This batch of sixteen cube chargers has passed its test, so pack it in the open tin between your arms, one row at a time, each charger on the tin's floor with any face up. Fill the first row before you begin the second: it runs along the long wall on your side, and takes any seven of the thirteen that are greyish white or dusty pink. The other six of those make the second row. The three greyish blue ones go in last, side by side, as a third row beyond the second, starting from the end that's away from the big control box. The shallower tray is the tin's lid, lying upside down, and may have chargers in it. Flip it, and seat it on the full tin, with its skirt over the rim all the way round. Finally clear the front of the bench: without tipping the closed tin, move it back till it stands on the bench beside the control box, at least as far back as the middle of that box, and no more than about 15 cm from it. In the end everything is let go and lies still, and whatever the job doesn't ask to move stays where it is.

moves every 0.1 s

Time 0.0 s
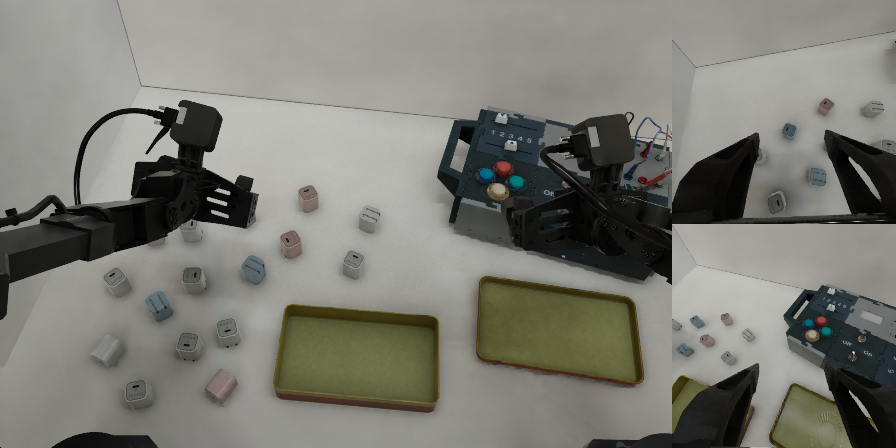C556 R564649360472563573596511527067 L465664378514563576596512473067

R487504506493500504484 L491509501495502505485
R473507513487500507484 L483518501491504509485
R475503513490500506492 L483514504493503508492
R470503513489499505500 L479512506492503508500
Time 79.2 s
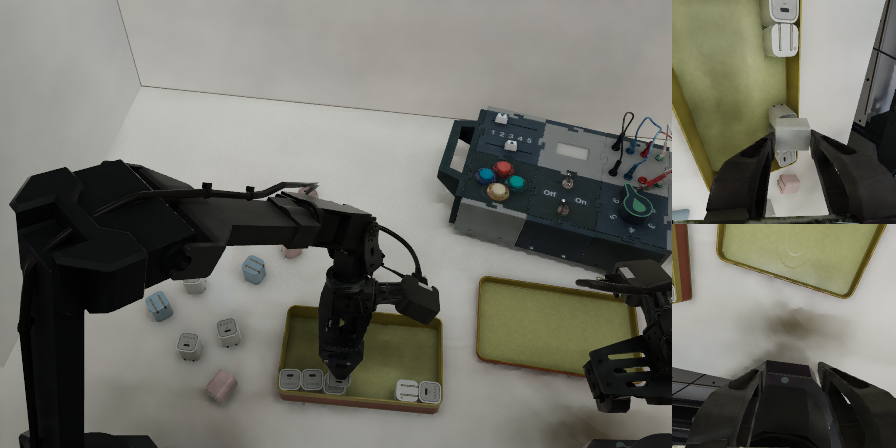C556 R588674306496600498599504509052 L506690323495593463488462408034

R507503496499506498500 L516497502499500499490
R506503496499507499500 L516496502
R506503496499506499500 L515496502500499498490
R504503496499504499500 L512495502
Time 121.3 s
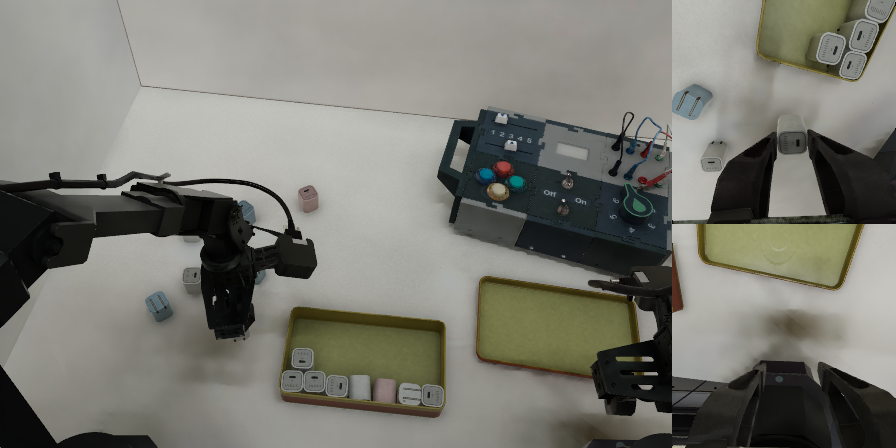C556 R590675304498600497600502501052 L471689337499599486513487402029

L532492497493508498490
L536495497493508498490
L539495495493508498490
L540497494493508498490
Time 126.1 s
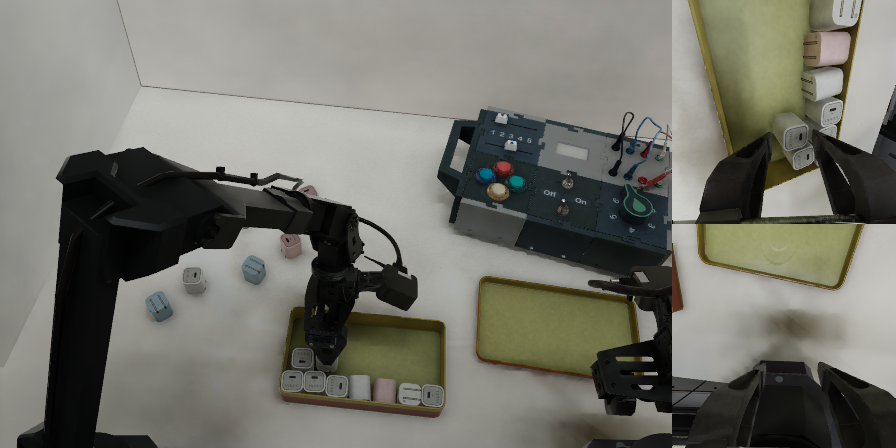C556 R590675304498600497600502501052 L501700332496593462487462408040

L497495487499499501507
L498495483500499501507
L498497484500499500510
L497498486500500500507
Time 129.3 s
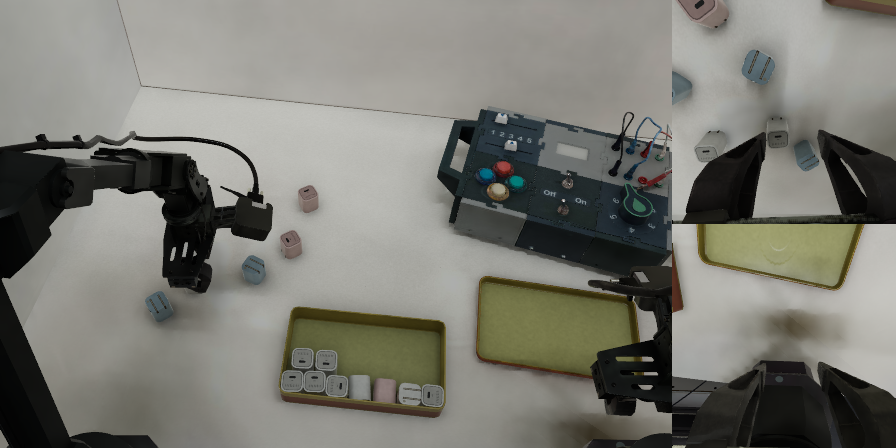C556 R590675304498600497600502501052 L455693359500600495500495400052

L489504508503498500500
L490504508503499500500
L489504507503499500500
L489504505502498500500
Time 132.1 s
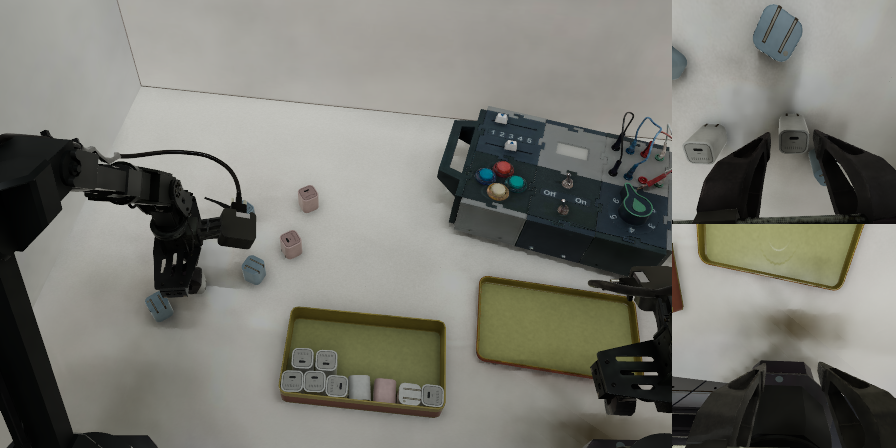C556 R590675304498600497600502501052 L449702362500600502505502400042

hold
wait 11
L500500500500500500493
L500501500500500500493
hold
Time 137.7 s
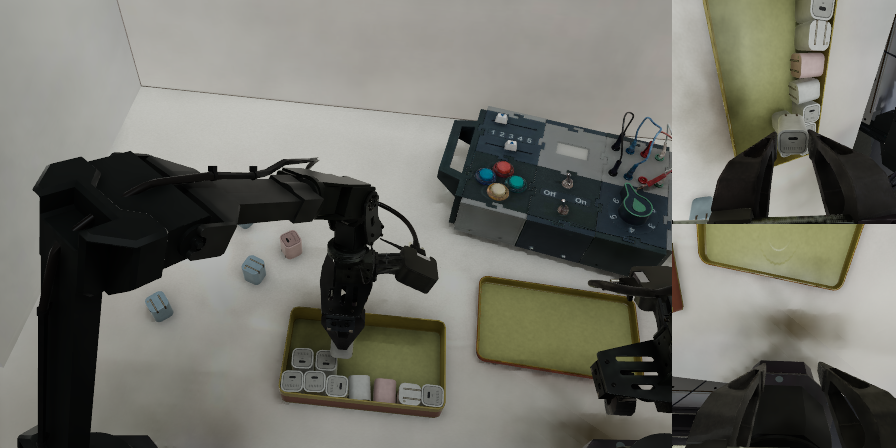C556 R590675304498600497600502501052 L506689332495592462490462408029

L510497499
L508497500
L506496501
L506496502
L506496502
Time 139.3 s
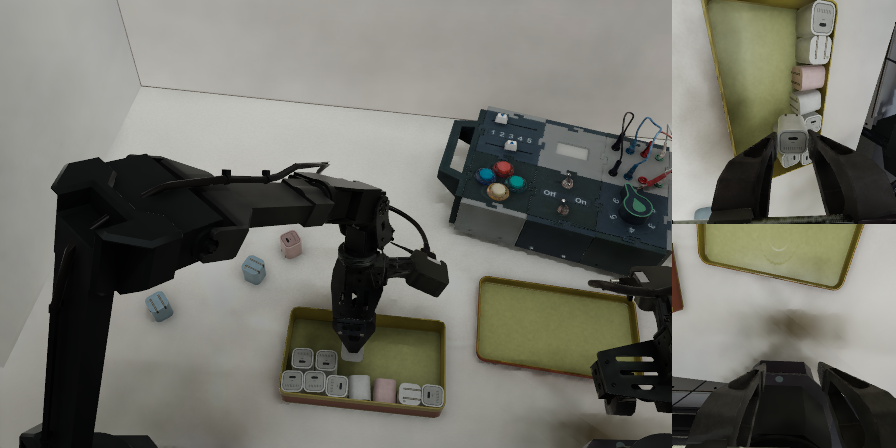C556 R590675304498600497600502501052 L509692332496593463489462408029

L499519500
L498517499
L497516500
L497515500
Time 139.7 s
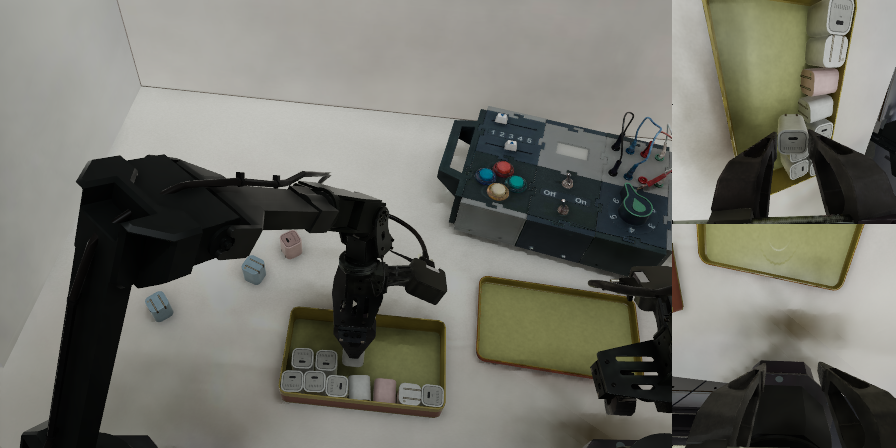C556 R590675304498600497600502501052 L510697332496593463489463408029

L496511500
L494508499
L491507500
L489507499
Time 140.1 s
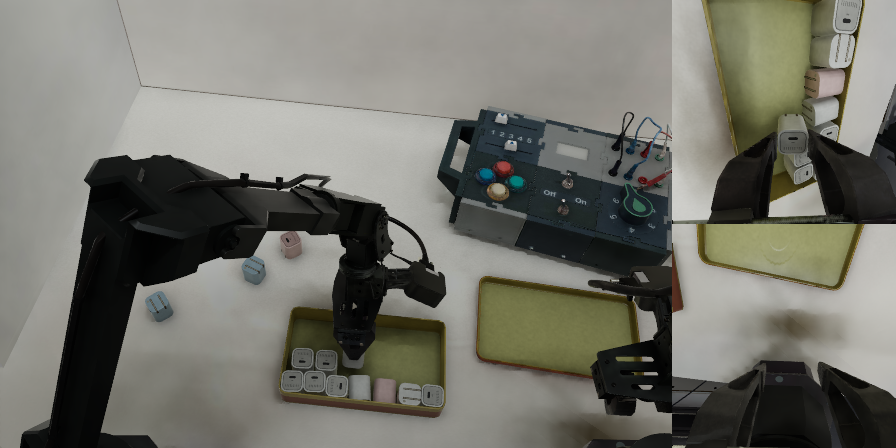C556 R590675304498600497600502501052 L509699332496593463488463408029

L488506499
L491505498
L493505498
L494505497
L494505497
L494506496
L494506496
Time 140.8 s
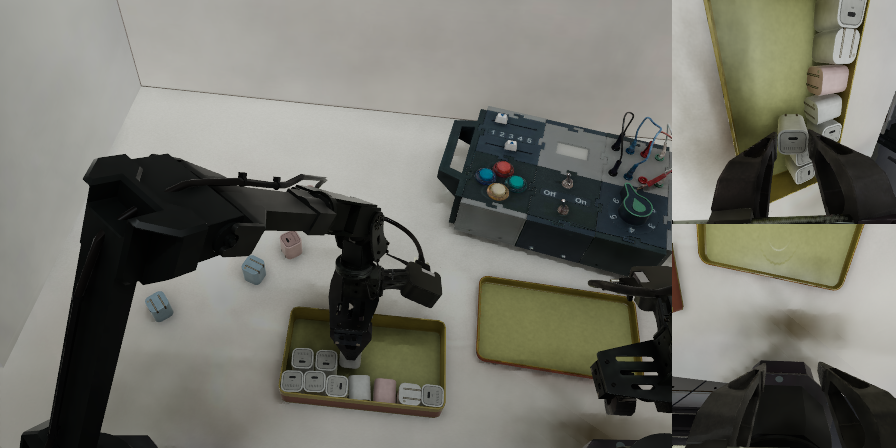C556 R590675304498600497600502501052 L509699333497593464489463408029

L494506497
L494506496
L494505497
L494504497
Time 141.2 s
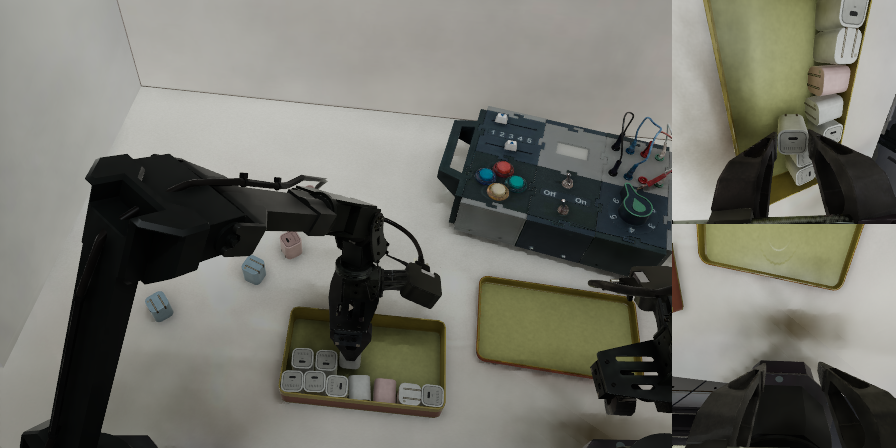C556 R590675304498600497600502501052 L508700332497593463489463408029

L494504497
L495504498
L496503499
L497501500
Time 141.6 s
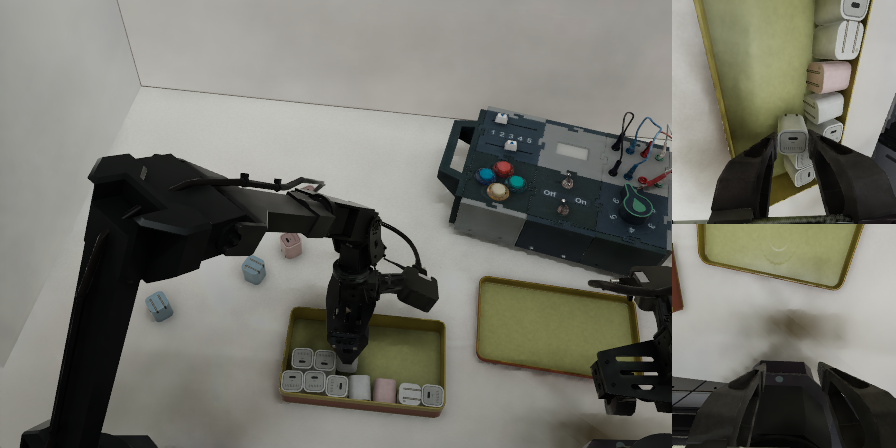C556 R590675304498600497600502501052 L507701332496593462489462408029

hold
hold
L500500500499501500514
L501500500500501499512
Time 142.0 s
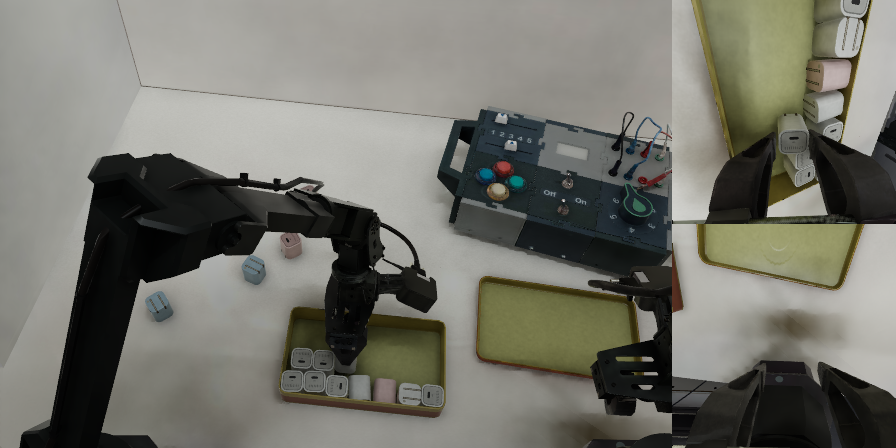C556 R590675304498600497600502501052 L507701331496592462488462408035

L502494498500500499508
L504489496
L503490490500500500507
L504491487501500500507
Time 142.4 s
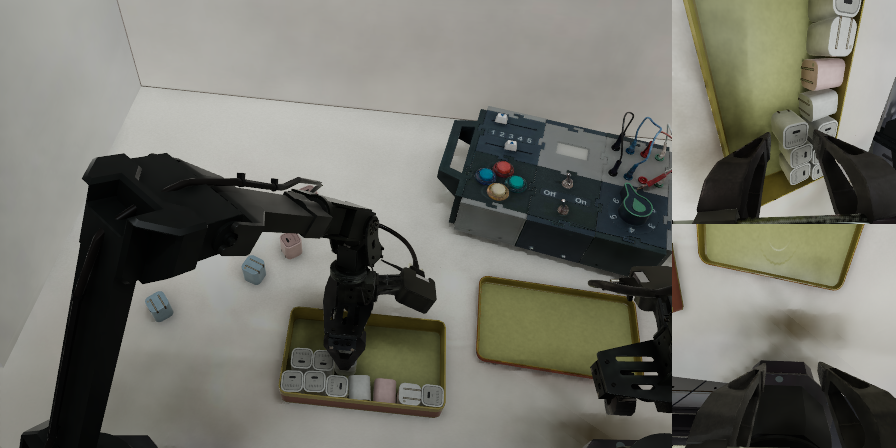C556 R590675304498600497600502501052 L506700330495592461489461409044

L503494487501501499511
L502495488501501499507
L501495494
L502495498
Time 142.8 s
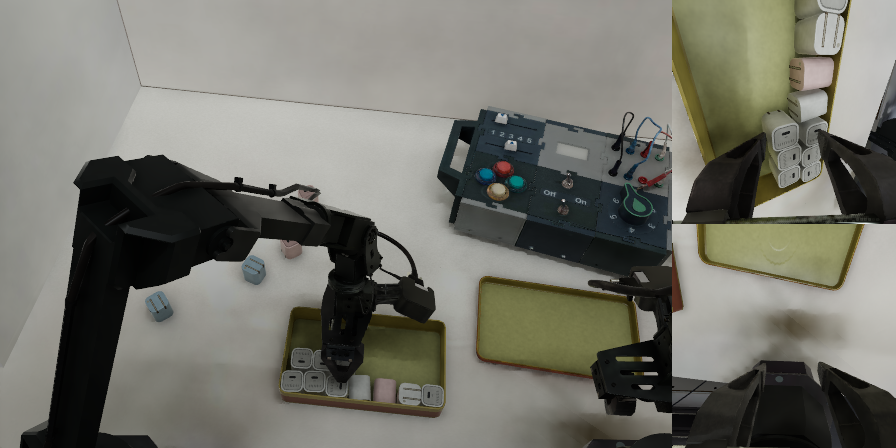C556 R590675304498600497600502501052 L506700327495592461490460409052

L502495500501501499509
L503495502501501499509
L503479502501501499505
L503464502
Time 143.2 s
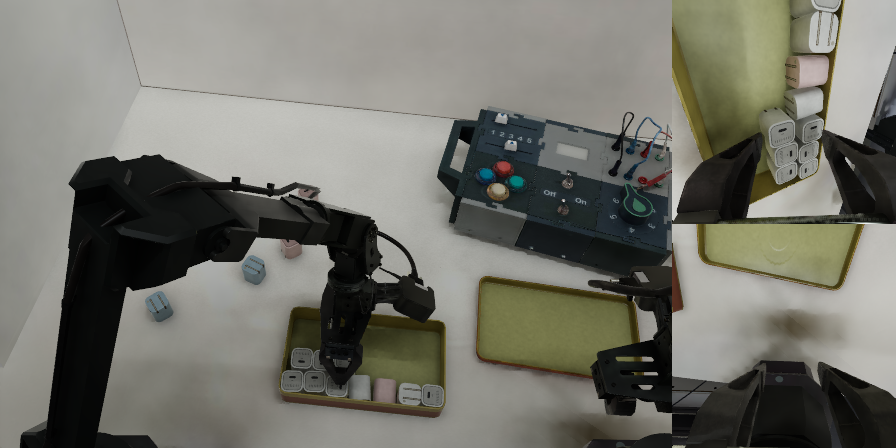C556 R590675304498600497600502501052 L505697326495591460489460409061

L497469511504500498500
L490482519507499498500
L479493527508497499491
L473496530507498499491
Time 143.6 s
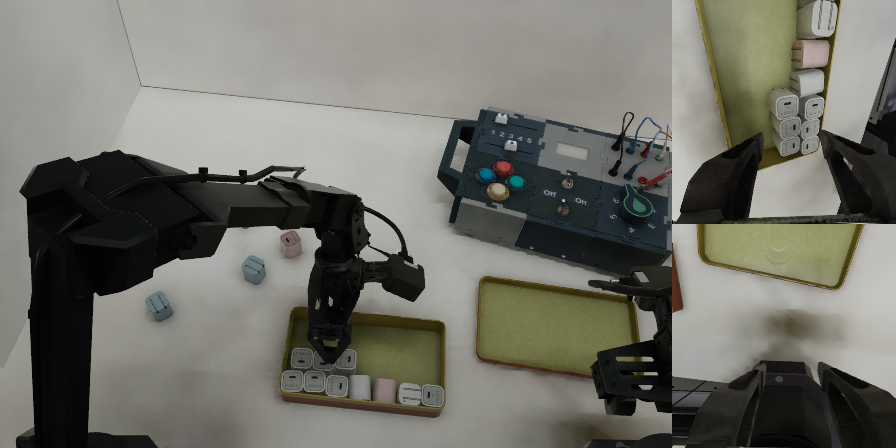C556 R590675304498600497600502501052 L501692332496594465490465407055

L477497526506498499495
L476497525506498499500
L475496526506499499500
L477496524505499499500
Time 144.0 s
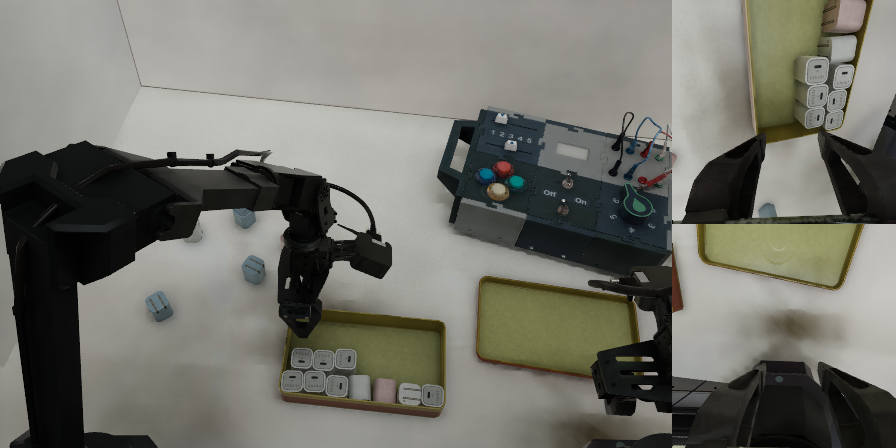C556 R590675304498600497600502501052 L491692341497595470492470405053

L476496525506499499500
L475496527507499499500
L478496525506499499500
L476496526506498500500
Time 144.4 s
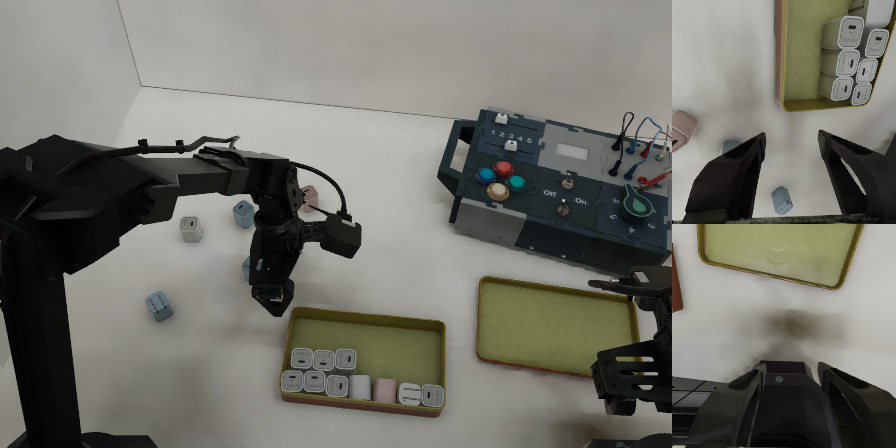C556 R590675304498600497600502501052 L482692349498597475494475403053

L474496528506499500500
L478495526506499499500
L478495530507499499500
L476495532507499499500
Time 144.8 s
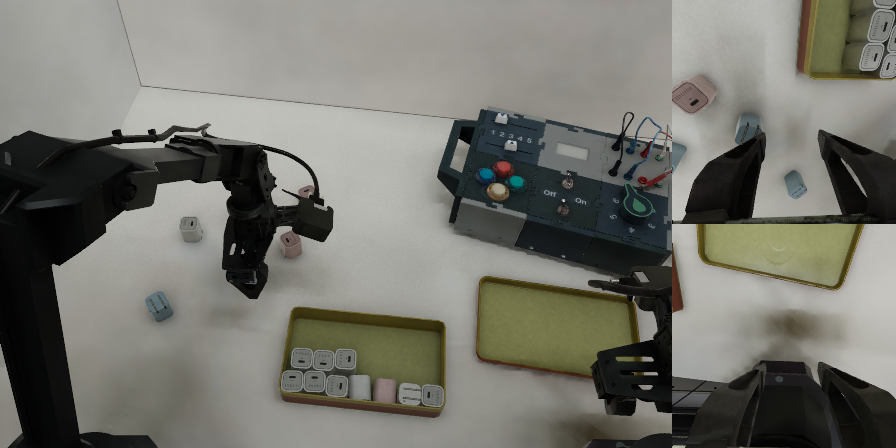C556 R590675304498600497600502501052 L473692356498598480495480402053

L479496529507498499500
L477497530506498499500
L475498531506499500500
L478499528506499500500
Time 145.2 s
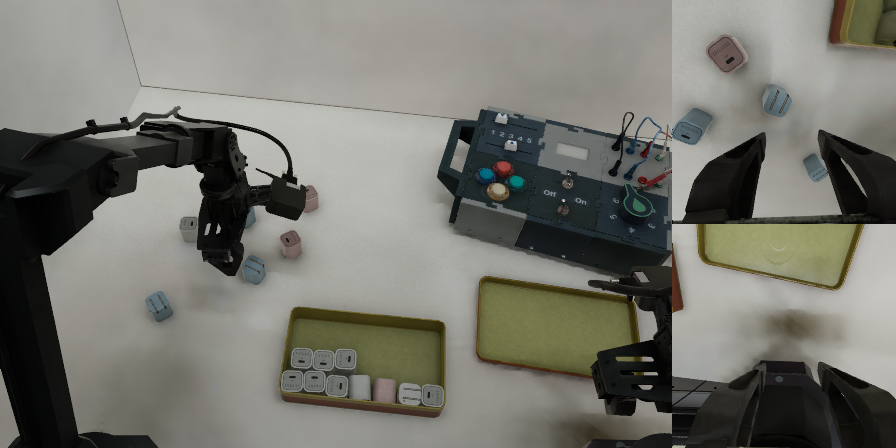C556 R590675304498600497600502501052 L464692365499599486497486401053

L476500529506498500500
L475500531506498500500
L477500528506499500500
L478501527505499500500
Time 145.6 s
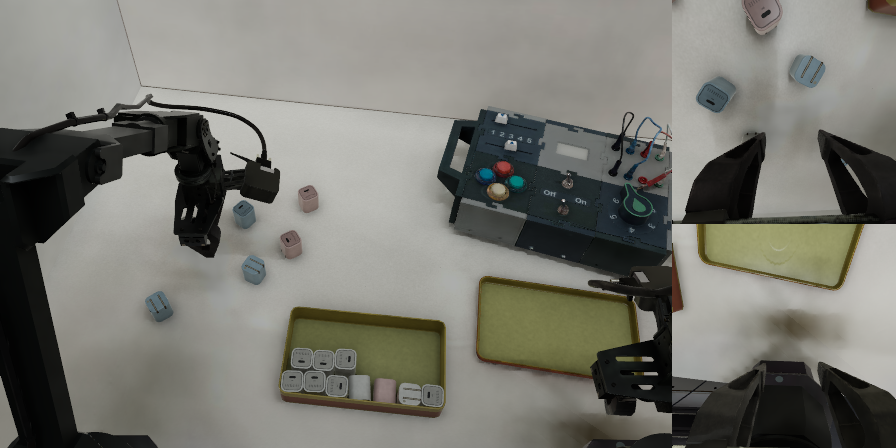C556 R590675304498600497600502501052 L456692373499600491498491400053

L481502525505499500500
L483502523505499500500
L485502521505499500500
L489500516504499500500
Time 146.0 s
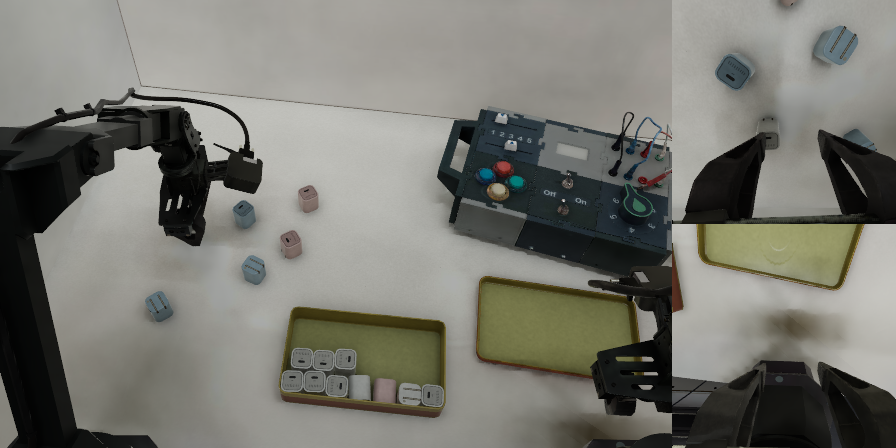C556 R590675304498600497600502501052 L450694379500600495500495400053

L492500515504499500500
L493499514504499500500
L493499513504500500500
L493499513503500500500
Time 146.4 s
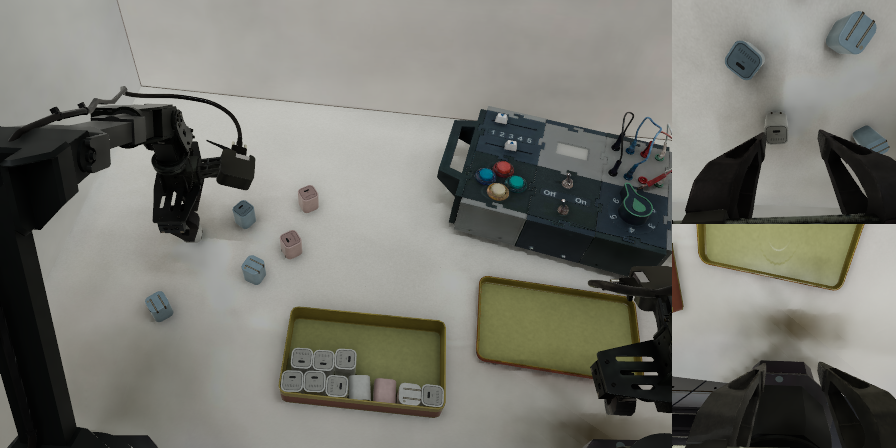C556 R590675304498600497600502501052 L447694381500600498500498400053

L493499512503499500500
L494499512503499500500
L495498512504499500500
L497498510
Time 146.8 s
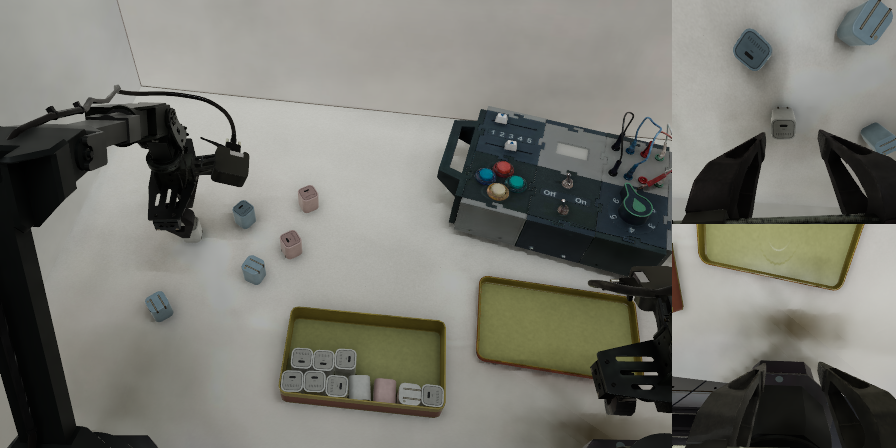C556 R590675304498600497600502501052 L445695383500600499501499400053

L498498508
L500498507
L500497507
L500497506
L500497506
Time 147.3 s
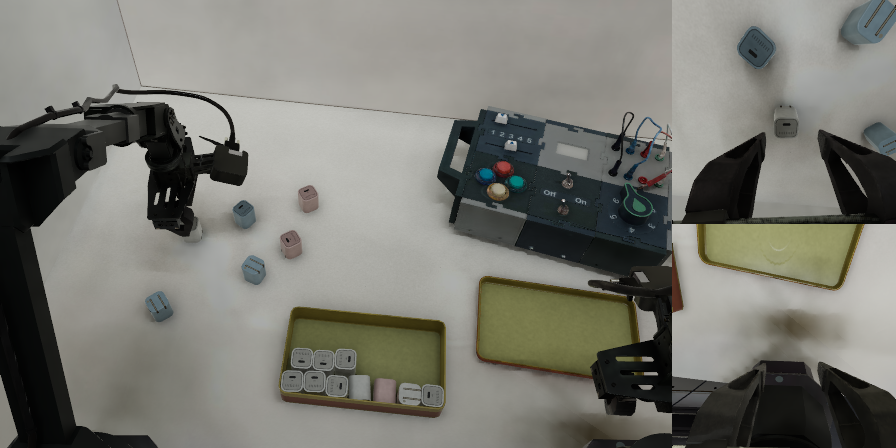C556 R590675304498600497600502501052 L445695384500600500502500400053

L500498505
L500498503
hold
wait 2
L498505501500501500500
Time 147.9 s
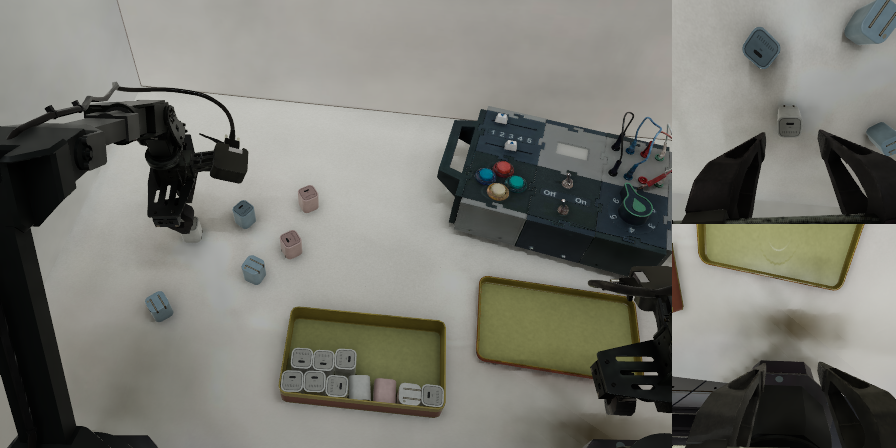C556 R590675304498600497600502501052 L445694385500600501501501400053

L497510501500502500500
L497516501500502500495
L499520500500501500495
L501517499500500500493
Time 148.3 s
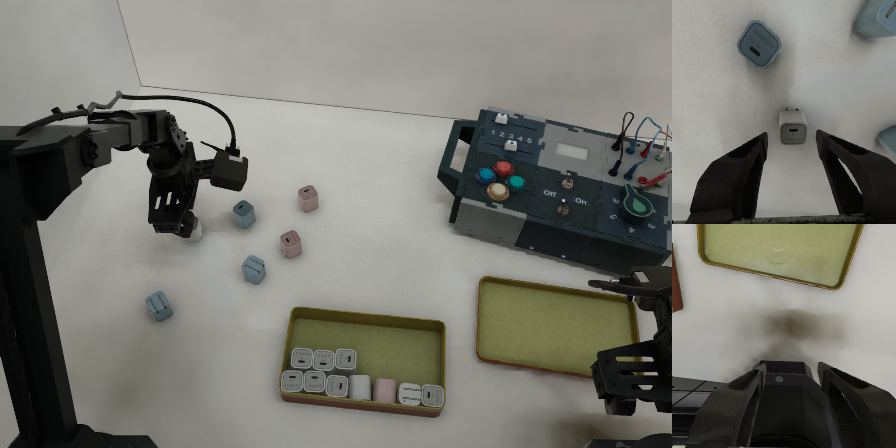C556 R590675304498600497600502501052 L444700386500600502499502400047

L501513498
L501508498
L501505496
L501502497
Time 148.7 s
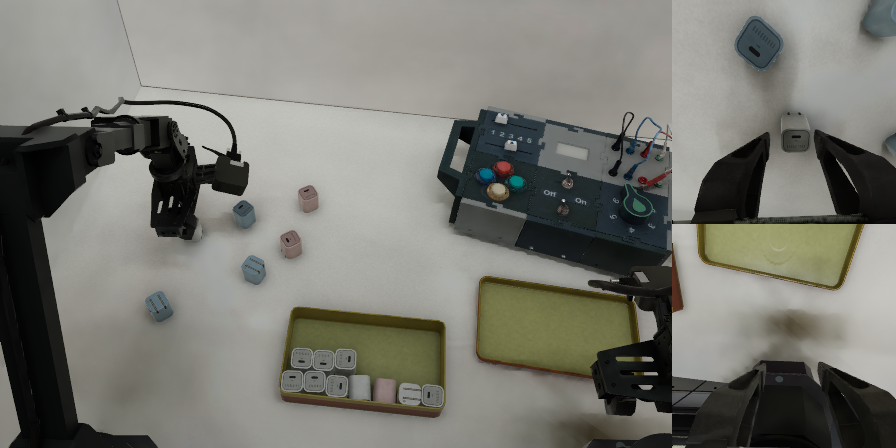C556 R590675304498600497600502501052 L444702386500600502499502400044

L501502497
L501502497
L501502497
L501501497
L501501498
L501501498
L501501498
L501501498499500500494
L500501498499500500494
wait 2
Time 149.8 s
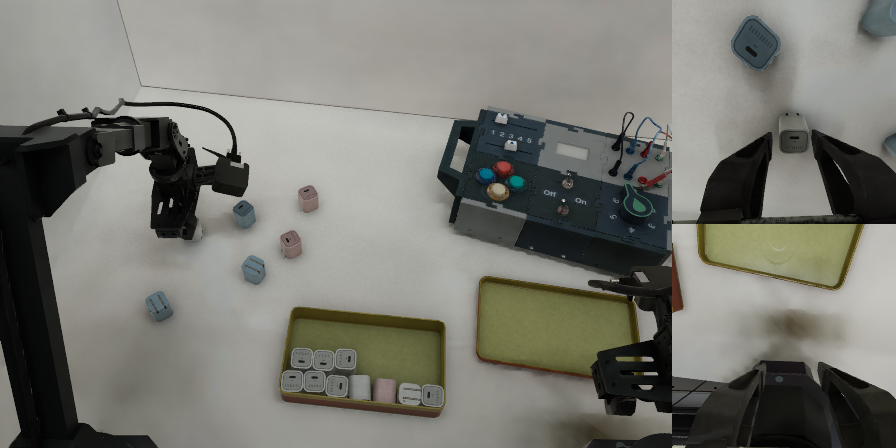C556 R590675304498600497600502501052 L444702386500600501499501400039

hold
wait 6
L500500501500500500476
L500501500500500500476
L500500500500500500487
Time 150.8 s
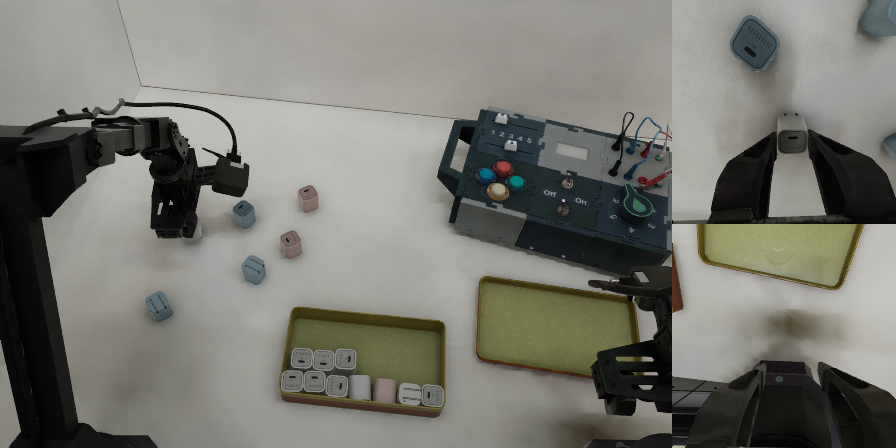C556 R590675304498600497600502501052 L444702385500600501499501400029

L500500500500500500487
L500500500500500500487
L500499500
hold
L500486500
L500474500
L504464499499501500490
L508457499498501500490
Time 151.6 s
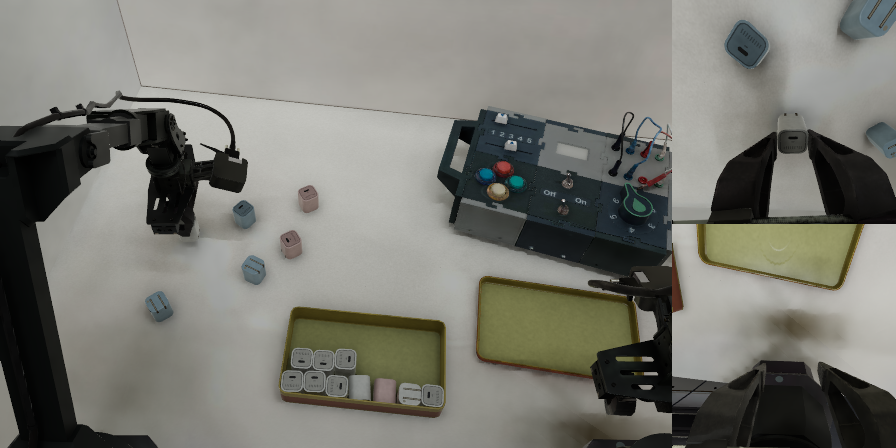C556 R590675304498600497600502501052 L444697383500600496499496400029

L519465493497502500490
L529472487497503500490
L525481490
L527487486499502500490
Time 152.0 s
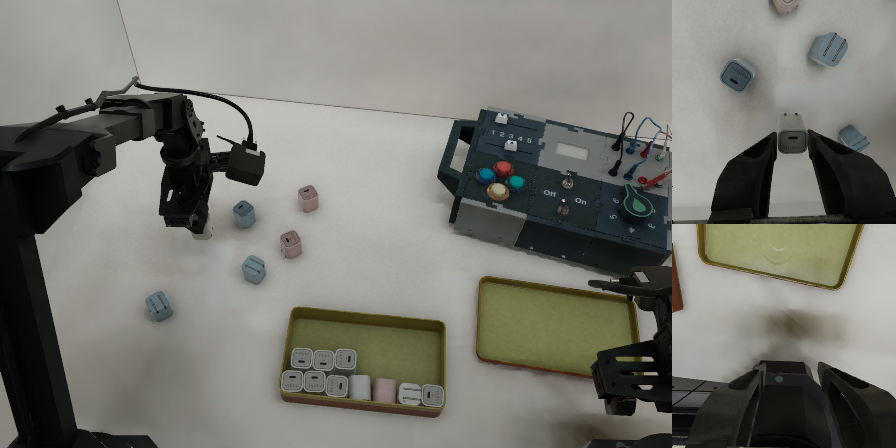C556 R590675304498600497600502501052 L452690378500600491497491400029

L528490482498501500490
L531491480498502500490
L535492477497503500490
L535492477497503500490
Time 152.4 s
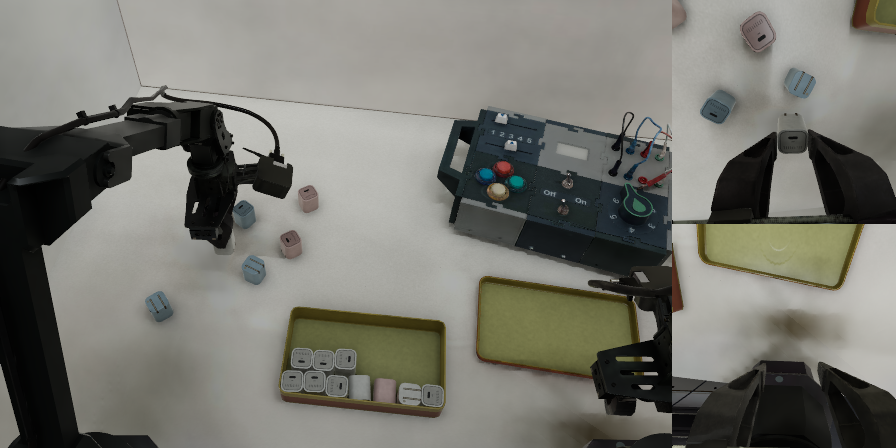C556 R590675304498600497600502501052 L462689371499599487496486401029

L532493478497502500490
L533492478498502500490
L533493477497502500490
L532493477497502500490
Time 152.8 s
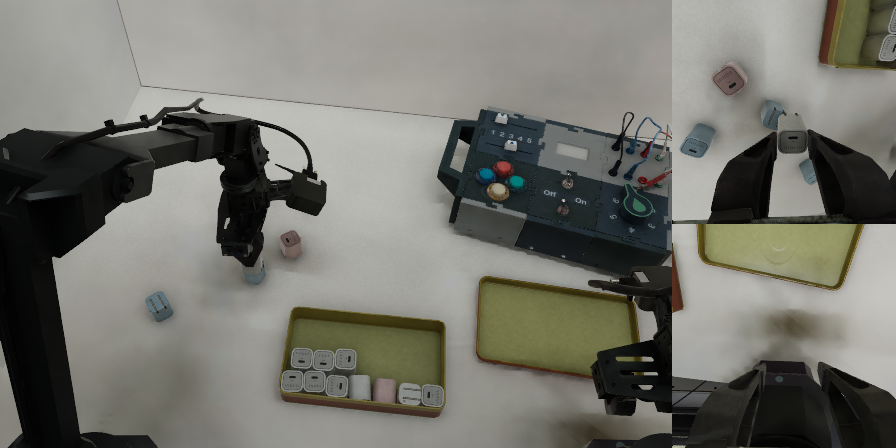C556 R590675304498600497600502501052 L474689363498598481495481402029

L533494476497502499490
L534494476497502499490
L533494477497502499490
L533494476497503500490
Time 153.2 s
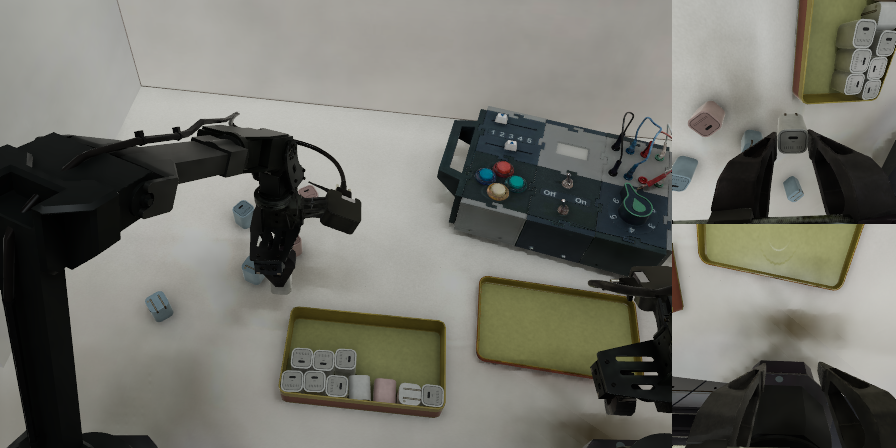C556 R590675304498600497600502501052 L485688354498597477494476403029

L534494476497503500490
L532495476497502499490
L533496476496502499490
L534497476496502499490
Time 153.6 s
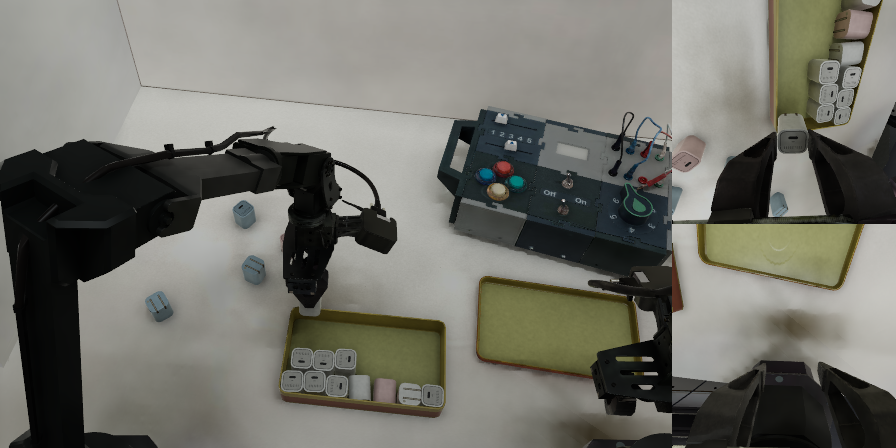C556 R590675304498600497600502501052 L496688345497596472492472404029

L533497477496502500490
L534499479496502500490
L531500481497502499490
L527501484498502499490
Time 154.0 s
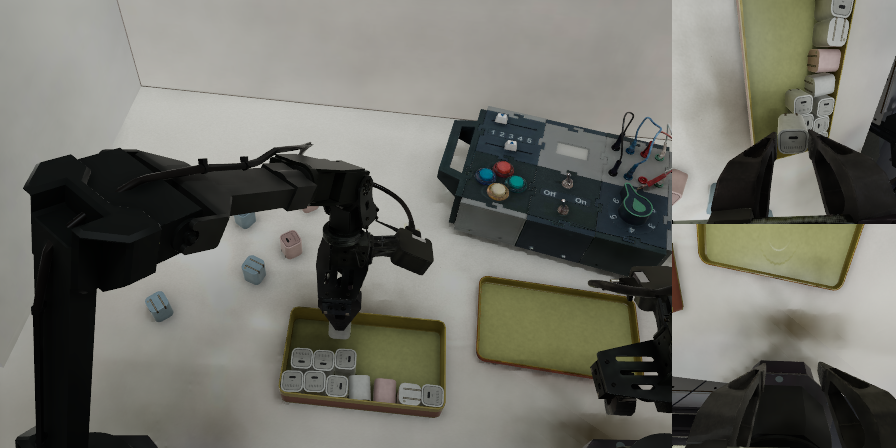C556 R590675304498600497600502501052 L506688338496594467491467406029

L523501486498502499490
L517500492
L515499494498501499490
L513499495
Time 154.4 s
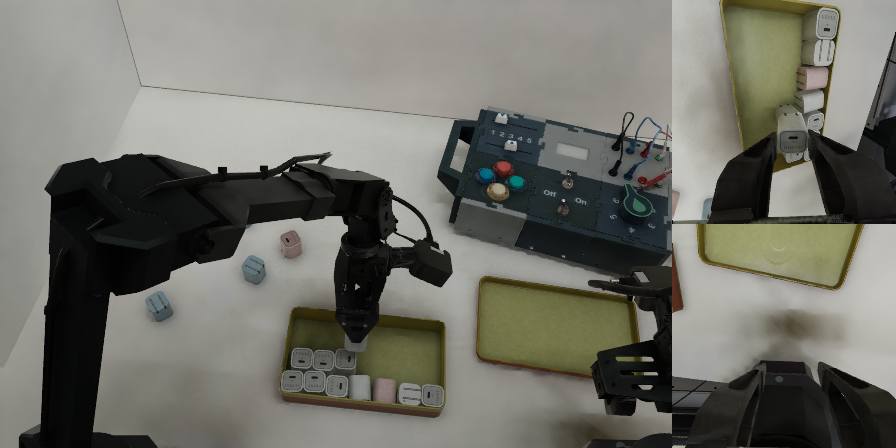C556 R590675304498600497600502501052 L510688334496593465490464407029

L513499495498501500490
L513499495
L512499495
L511499496499502499490
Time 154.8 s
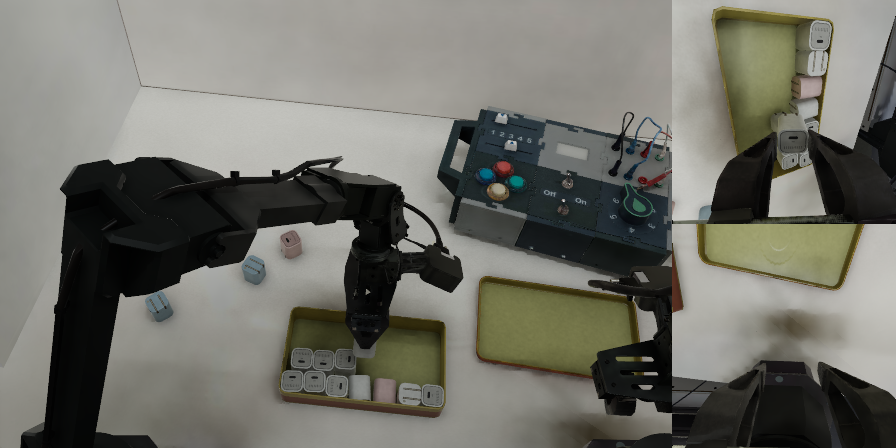C556 R590675304498600497600502501052 L513689332495593463490462408029

L511499496
L509499497
L508498499
L506498500
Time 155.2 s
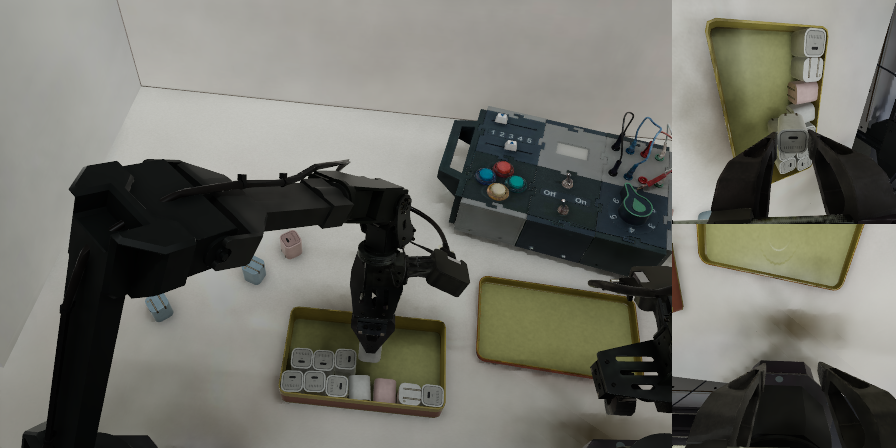C556 R590675304498600497600502501052 L515689331495592462489462408029

L504499501
L505498501
L504499501
L504499500
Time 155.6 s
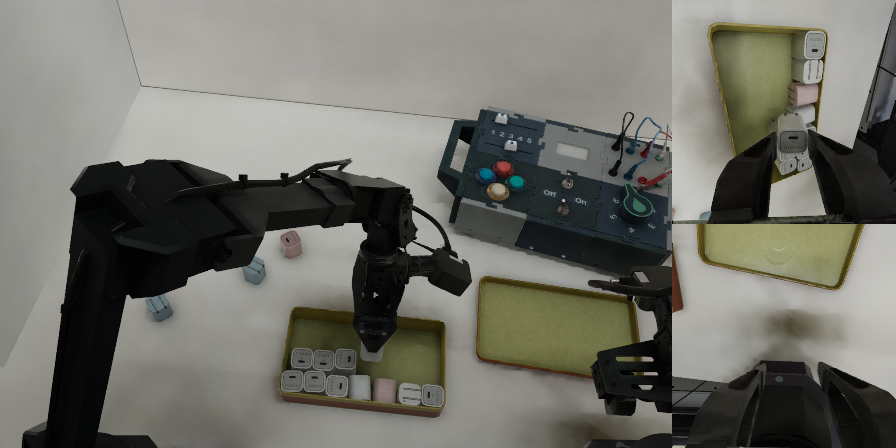C556 R590675304498600497600502501052 L516689331496592462489462408029

L502499500
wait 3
L499504501
L497508502
L497516501
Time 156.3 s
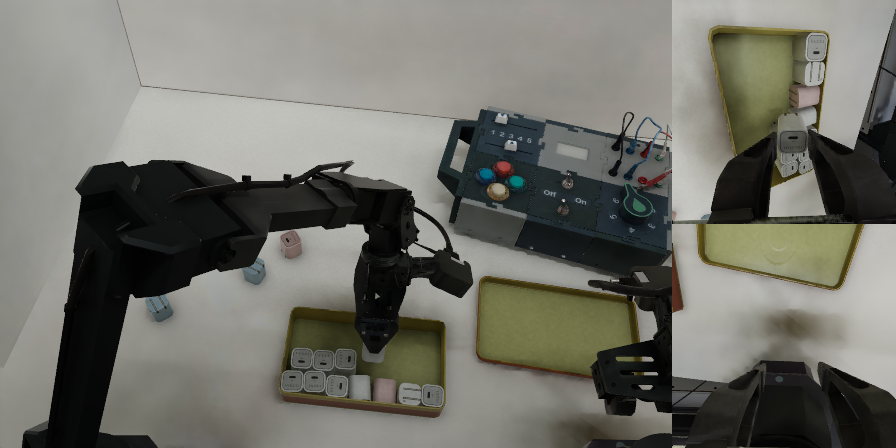C556 R590675304498600497600502501052 L516690331496593462488462408029

L498522501
L497524499
L496524499
L495519499
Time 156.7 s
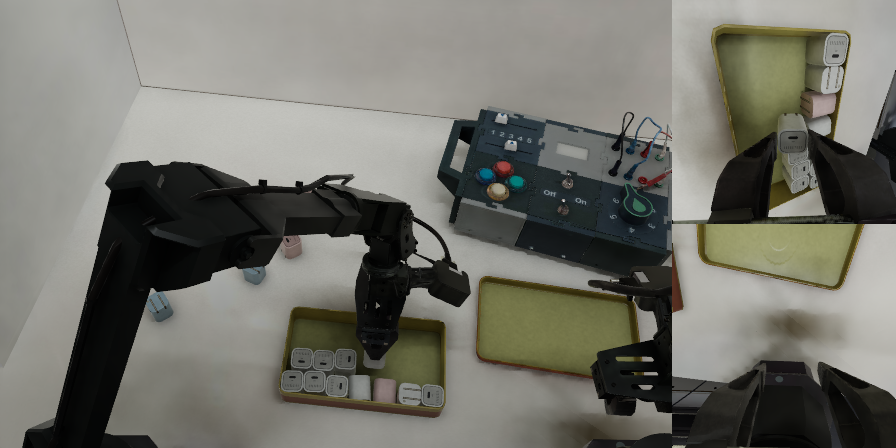C556 R590675304498600497600502501052 L517697332496593463488463408029

L495514498
L495508497
L494505498
L495503498
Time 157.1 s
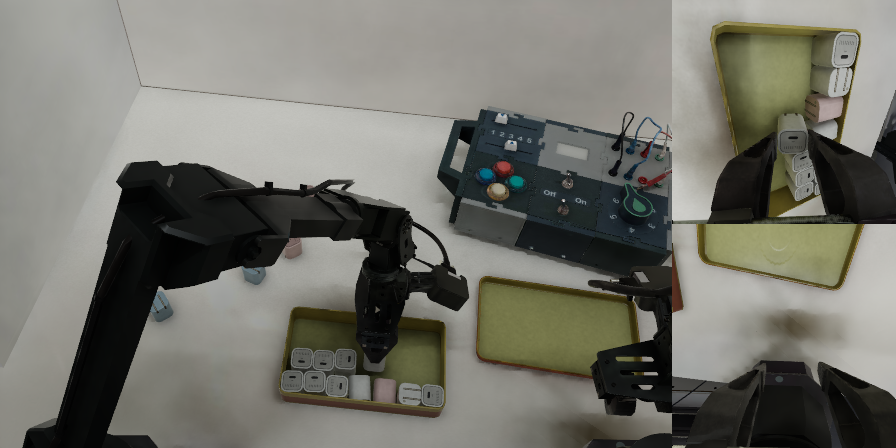C556 R590675304498600497600502501052 L517700331496593463488463408029

L495503498
L495503498
L495503498
L496502498499500500514
L497502499499500500512
L499497498499500500509
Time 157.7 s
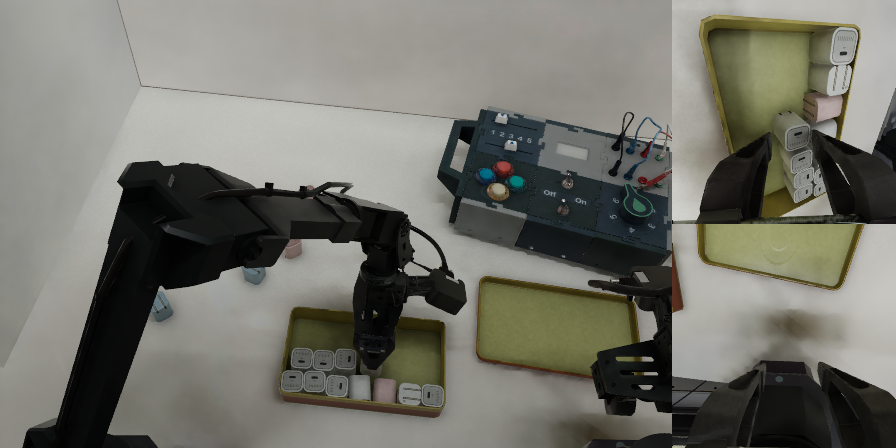C556 R590675304498600497600502501052 L516700330496592462488462408040

L501491497
L500492491500500500507
L502493486501499500507
L502493487501500499510
